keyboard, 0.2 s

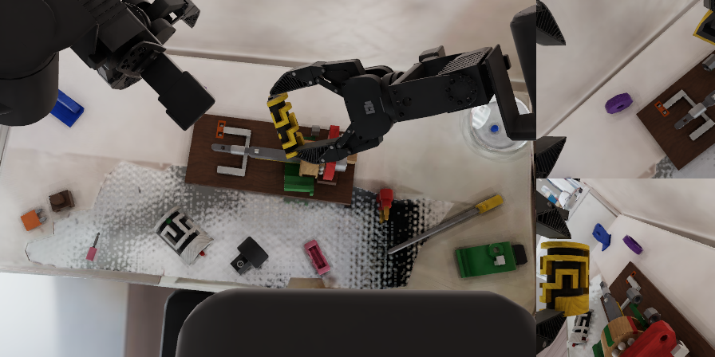R 24 695 221, -80 61 1, 33 45 -83, 80. L -145 682 328, 5 94 33, -73 26 -63, 98. Camera 855, 0 98 21, 100 0 0

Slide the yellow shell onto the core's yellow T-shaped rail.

R> f3 s3 i6 q5 l1 x42 L> x1
